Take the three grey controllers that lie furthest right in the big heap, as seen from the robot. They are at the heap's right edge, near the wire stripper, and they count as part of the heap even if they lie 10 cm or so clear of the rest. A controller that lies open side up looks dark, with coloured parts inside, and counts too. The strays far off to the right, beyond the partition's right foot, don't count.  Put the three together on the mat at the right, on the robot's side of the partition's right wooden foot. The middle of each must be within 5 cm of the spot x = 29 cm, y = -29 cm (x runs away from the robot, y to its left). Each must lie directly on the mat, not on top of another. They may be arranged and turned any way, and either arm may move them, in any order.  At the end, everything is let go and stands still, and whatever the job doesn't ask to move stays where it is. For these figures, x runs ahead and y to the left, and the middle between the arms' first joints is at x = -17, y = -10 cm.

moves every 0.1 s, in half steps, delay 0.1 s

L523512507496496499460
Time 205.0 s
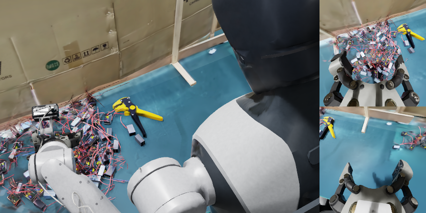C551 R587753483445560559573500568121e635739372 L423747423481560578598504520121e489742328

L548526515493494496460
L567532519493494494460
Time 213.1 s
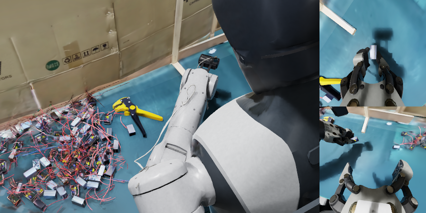C551 R587753483445560559573500568121e635739372 L544782489522581554592501462018e504725381

L509526504e492484519
L505524503e488486516
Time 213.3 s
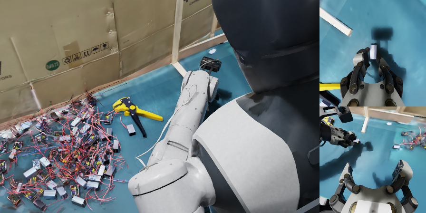C551 R587753483445560559573500568121e635739372 L546784490524581553592499461018e503724383

L495524503
L498518502
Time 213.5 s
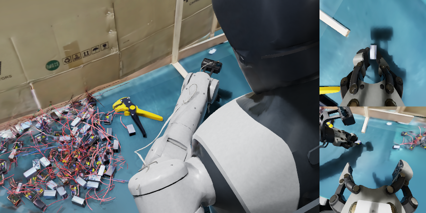C551 R587753483445560559573500568121e635739372 L545787490523581553592500460018e503723384

L502508500
L502506500
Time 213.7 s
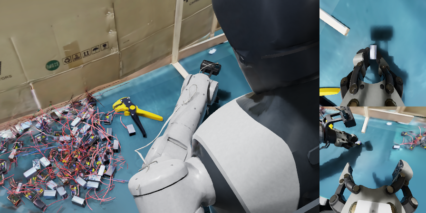C551 R587753483445560559573500568121e635739372 L545788490522582553592500461018e503723384

L502510500e492492508
L502512500e491490510
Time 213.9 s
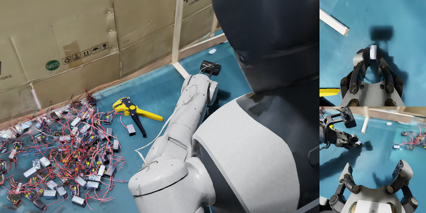C551 R587753483445560559573500568121e635739372 L546789490524581553592499461018e503722384

L496510501
L496508501
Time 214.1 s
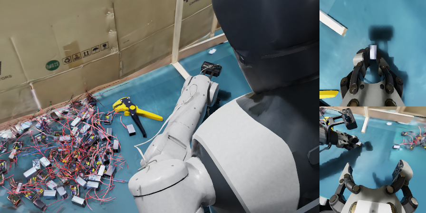C551 R587753483445560559573500568121e635739372 L546790490523581553592500460018e502722385

L498506502
L500504500500502500514
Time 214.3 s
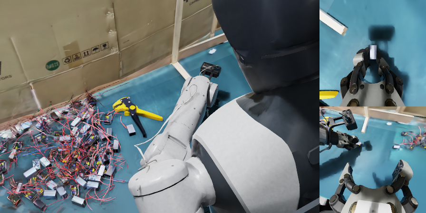C551 R587753483445560559573500568121e635739372 L545791490522582553592501461018e502722385

L504500501500502500513
L502498500500500500510
